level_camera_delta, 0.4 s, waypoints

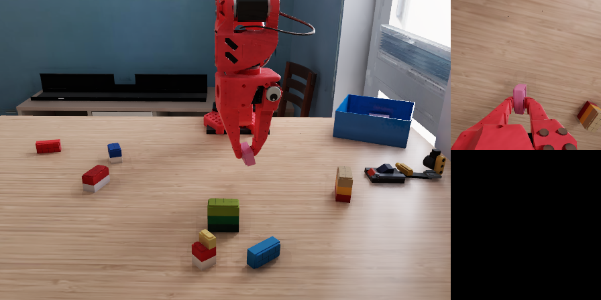R 32 194 459, 0 100 0, 98 0 20, 11. Camera 245, 0 40 92, 100 0 0

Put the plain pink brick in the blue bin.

R503488501500499500494
